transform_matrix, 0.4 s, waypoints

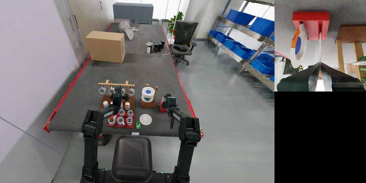R 567 -242 126, 78 4 -62, -6 100 0, 4. L 596 172 191, 95 1 -31, -1 100 1, 69. Camera -72 11 930, 69 1 -72, 6 -100 3
right matrix: -0.618 -0.056 0.784 0.567 -0.037 0.998 0.042 -0.242 -0.785 -0.003 -0.619 0.126; gripper: 0.004
left matrix: -0.306 -0.011 0.952 0.596 0.002 1.000 0.013 0.172 -0.952 0.006 -0.306 0.191; gripper: 0.069

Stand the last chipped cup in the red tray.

right matrix: -0.617 -0.056 0.785 0.567 -0.036 0.998 0.042 -0.242 -0.786 -0.003 -0.618 0.121; gripper: 0.000
left matrix: -0.319 -0.014 0.948 0.591 -0.011 1.000 0.011 0.116 -0.948 -0.007 -0.319 0.184; gripper: 0.070
